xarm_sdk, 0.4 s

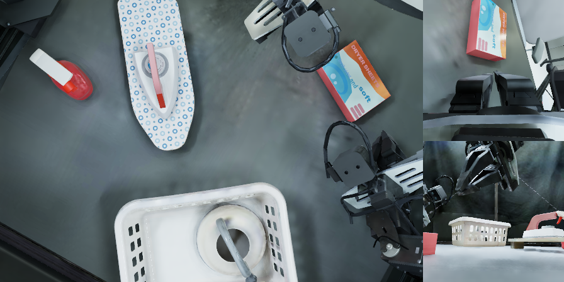R -138 66 104, -10 63 -77, -78 43 45, 0. L -42 260 62, -77 -24 -59, -63 32 71, 0. Camera 149 23 759, -6 -3 -100, -48 88 0
right.set_servo_cartesian([-138.4, 65.7, 104.0, 149.4, 27.0, -133.9])
right.set_gripper_position(0)
left.set_servo_cartesian([-42.1, 259.8, 62.4, 129.7, -23.3, -91.3])
left.set_gripper_position(0)

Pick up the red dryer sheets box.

right.set_servo_cartesian([-143.1, 65.3, 75.7, 151.2, 30.1, -132.2])
left.set_servo_cartesian([-42.2, 259.7, 62.5, 129.7, -23.3, -91.3])
